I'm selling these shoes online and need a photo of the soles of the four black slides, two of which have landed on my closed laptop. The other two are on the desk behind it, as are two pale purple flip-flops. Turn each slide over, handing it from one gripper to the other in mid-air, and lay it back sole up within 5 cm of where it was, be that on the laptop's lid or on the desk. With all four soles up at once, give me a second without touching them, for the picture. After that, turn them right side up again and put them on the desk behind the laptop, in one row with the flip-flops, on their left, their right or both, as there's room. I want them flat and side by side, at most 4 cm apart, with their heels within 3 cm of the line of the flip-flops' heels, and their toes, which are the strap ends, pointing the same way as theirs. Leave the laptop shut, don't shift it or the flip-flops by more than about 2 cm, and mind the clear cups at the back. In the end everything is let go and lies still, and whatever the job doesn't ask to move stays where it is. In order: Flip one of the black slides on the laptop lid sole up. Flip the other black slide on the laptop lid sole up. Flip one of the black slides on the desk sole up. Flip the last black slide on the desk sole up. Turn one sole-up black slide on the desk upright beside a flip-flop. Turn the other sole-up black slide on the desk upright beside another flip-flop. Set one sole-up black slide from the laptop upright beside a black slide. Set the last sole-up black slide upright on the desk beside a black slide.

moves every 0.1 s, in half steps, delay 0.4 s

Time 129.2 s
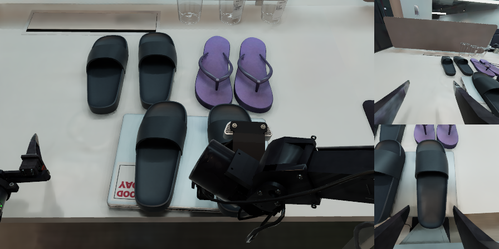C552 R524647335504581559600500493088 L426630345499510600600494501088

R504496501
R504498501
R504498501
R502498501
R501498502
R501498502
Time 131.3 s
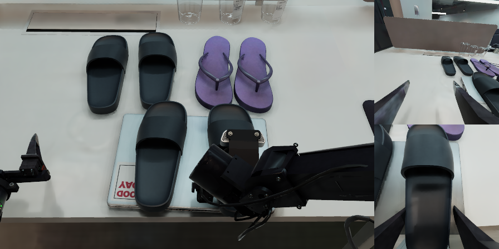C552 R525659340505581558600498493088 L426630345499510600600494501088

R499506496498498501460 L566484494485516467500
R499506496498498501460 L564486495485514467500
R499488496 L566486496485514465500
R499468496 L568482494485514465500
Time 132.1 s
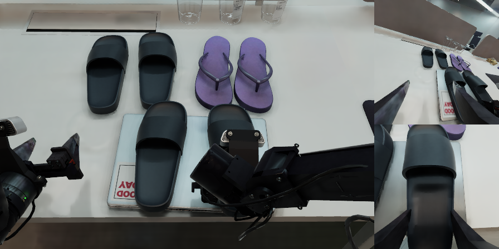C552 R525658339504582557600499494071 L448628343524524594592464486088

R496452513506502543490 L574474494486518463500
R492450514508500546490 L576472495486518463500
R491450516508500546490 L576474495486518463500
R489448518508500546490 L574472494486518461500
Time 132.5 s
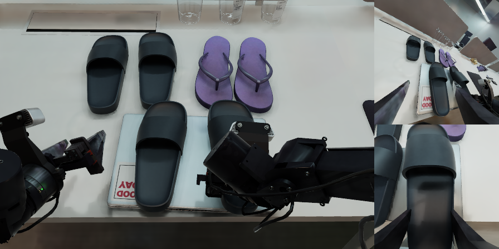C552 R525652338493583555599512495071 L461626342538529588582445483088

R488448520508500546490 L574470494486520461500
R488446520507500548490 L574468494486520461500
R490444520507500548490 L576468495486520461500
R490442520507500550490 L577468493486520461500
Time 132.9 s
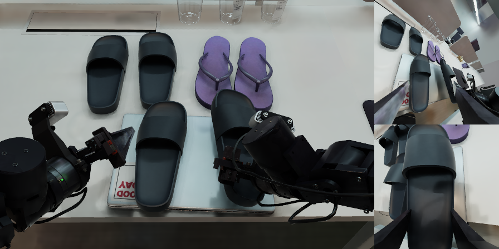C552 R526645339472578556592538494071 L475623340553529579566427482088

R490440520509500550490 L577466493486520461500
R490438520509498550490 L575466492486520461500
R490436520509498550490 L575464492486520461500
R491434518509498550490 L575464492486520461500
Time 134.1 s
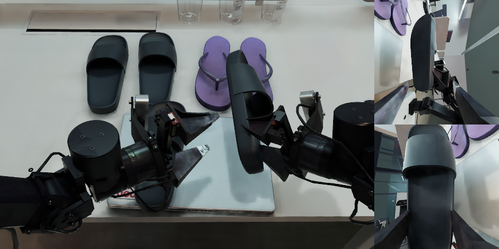C552 R526628346427536558539592493071 L512615337586506550509400498088

R497450510510498530490 L502488499
R498452508512498524490 L502488499
R496454505513500520490 L502488499
R499456504511500520490 L502490499
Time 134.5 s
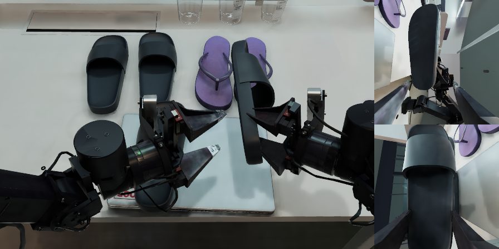C552 R526623347422522558522597492071 L515614337588502547502400501088

R500456506511500520490 L501494498
R501458504510498517490
R499464502511498512490
R498470499510500507490
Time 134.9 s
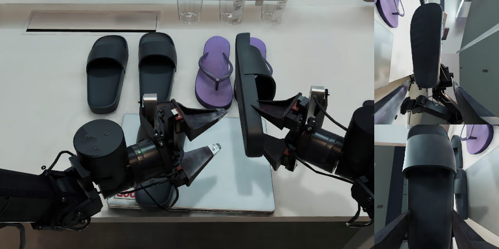C552 R526620348420512559509599493071 L515613337588501547501400500088

R498474499509500505490
R499476502509500505490
R499478502510500503490
R499476502510500503490
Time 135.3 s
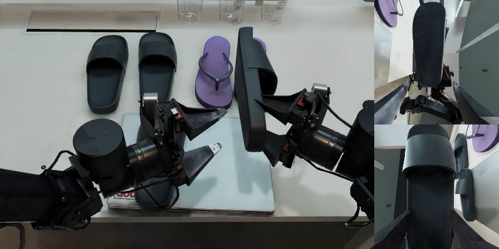C552 R526617349419506559503600493071 L515613337589500546500400500088

R500480500508500502490
R499484502506500502490
R499490502
R500494500
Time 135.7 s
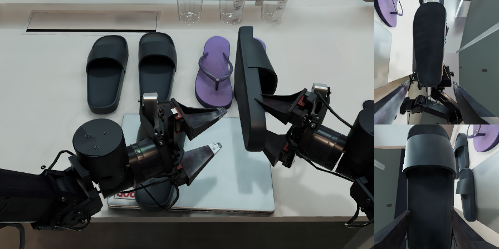C552 R526617349419505559502600494071 L515612337589500546500400500088

hold
hold
hold
hold
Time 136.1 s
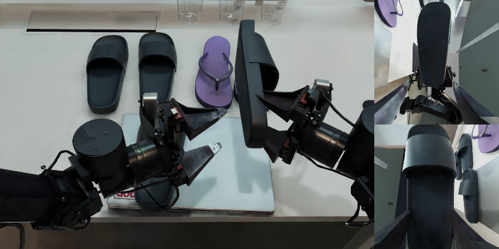C552 R526614349419503559501600497071 L515612337589500546500400500088

hold
L525498499502500501500
L545496496
L542496499504498501500
L531496507504496501500
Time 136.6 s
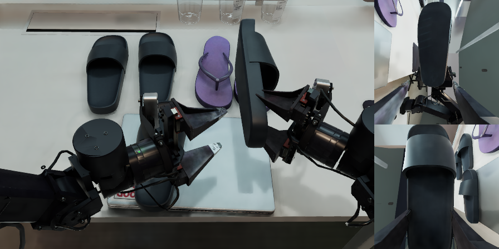C552 R526614349419502559501600497071 L515612337589500546500400500088

L528498510
L526500510
L522500510
L518500509
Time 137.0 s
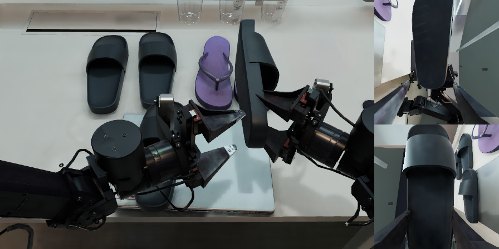C552 R526614349419503559501600497071 L521612335589500545500400499088

L514500508
L509500505
L510500507
L514500508
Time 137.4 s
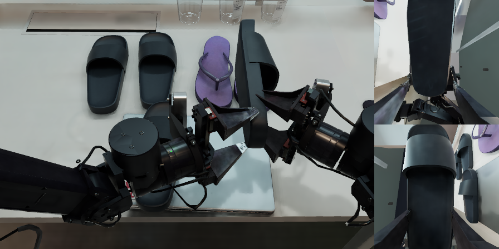C552 R526614349419503559501600497071 L527612337589500546500400499088

L512500508
L507500504502498501460
L503502503502498501460
L501502504502498501460
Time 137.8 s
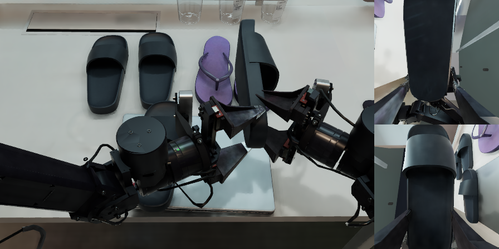C552 R526614349419503559501600497071 L529612337589499546500400499088

L501498502502498501460
L501498502502498501460
L501498502502498501460
hold
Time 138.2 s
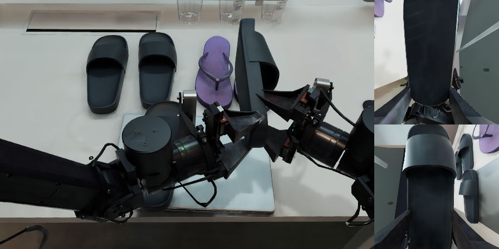C552 R526614349419502559501600497071 L530612338589500546500400499063

hold
hold
hold
hold
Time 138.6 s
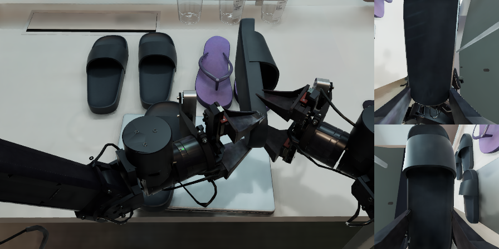C552 R526614349419502559501600498071 L530612338589500546500400499063

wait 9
R500502500500500500518
R500502500500500500518
R500502500500500500514
L498494499
L498494499
L500494500
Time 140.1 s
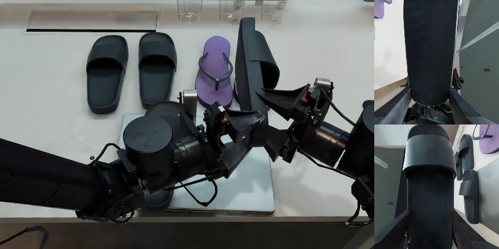C552 R526614349419502559501600498079 L531612338588500547501400498063

L500494500
R516504496 L493496502
R531506492 L486498504
R548508484 L478502504500502508490
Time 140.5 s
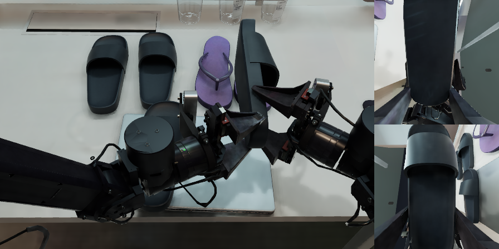C552 R526614349419502559501600497086 L531613338588501547502400498063

R558512479 L474504503499504518490
R557504504498498499500 L478516498498504529490
R551494531496500499500 L485528496496504536490
R542488537498502499500 L491526495497504532490
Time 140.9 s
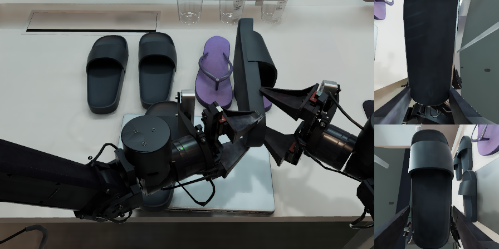C552 R530614348420501560500600499086 L529612339588501547502400498063

R531480544502506501500 L491528493496506536490
R522478554502510501500 L493532490497506541490
R519478549502512501500 L495538488498506545490
R519484536502512501500 L497540487497504547490
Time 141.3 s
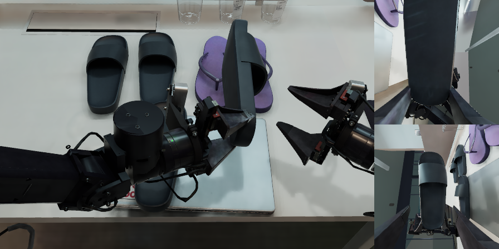C552 R541615351421502561501600497086 L525614339588515545517401500063

R512492518500508500500 L497540487497504547490
R506494508 L495542488497504549490
R501496504 L495544488497504549490
R501498502 L495542488497504549490
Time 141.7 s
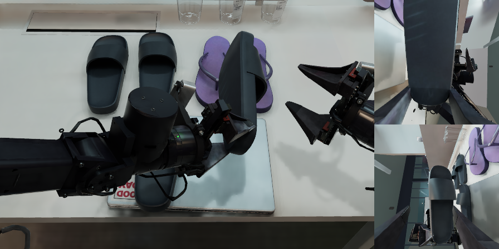C552 R545612359424502565500600497086 L525619337584536542539408500063

R501498502 L495542488497504549490
L491542489496502551490
L489542488496502551490
L489540488496502551490
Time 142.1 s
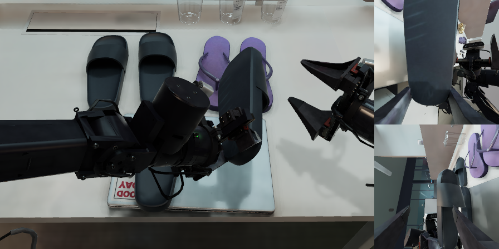C552 R546611361426502567500600498086 L526625335572558538563422500063

L488540490498502551490
L484538491498502551490
L481538493498502551490
L479538492498502551490
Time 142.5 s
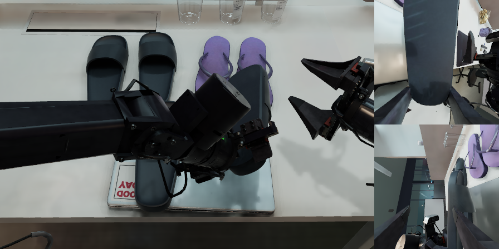C552 R546611361426502567500600497086 L527631333555576534581442500063

L479538492499502554490
L477536493499504554490
L472534496499502548490
L470534498501502542490
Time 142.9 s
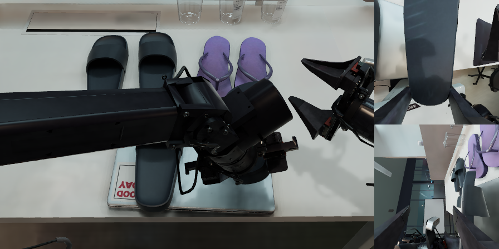C552 R546611361426502567500600497086 L529636331534589530594465498063

L471532500502500530490
L473530501503498519490
L476522504504498514490
L478518504505498512490
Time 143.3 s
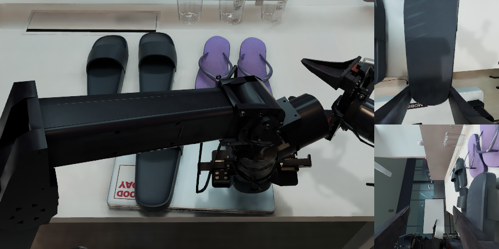C552 R546611361426502567500600497086 L529643330512595527599489495063

L478512504503498511490
L477510502503498511490
L477508500501498511490
L477508500501498511490
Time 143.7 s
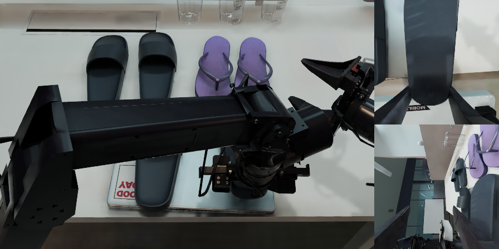C552 R546611361426502567500600497086 L529647329507596527600495495063

L476508497501498511490
L475508499501498511490
L477506500499498510490
L480504496497498510490
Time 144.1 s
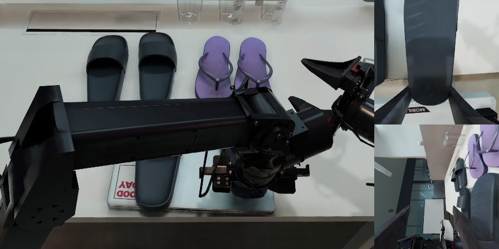C552 R546611361426502567500600497086 L529648330507596529600495495063

L486504498498498508525
L494502498499498504525
L500502500500500500521
L506498500
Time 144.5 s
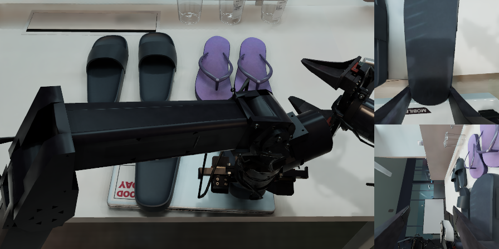C552 R546611361426502567500600497086 L527648330504595530600497494063

L506498500
L504498499
L504498499
L503484497
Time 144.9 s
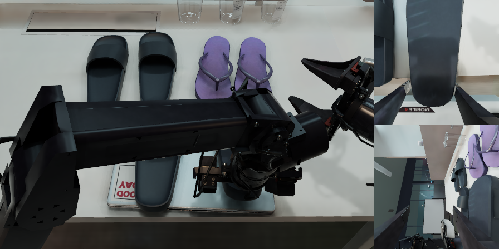C552 R546611361426502567500600497086 L525649330501596529600501496087

L503472497
L499452496
L495440495
L471440498
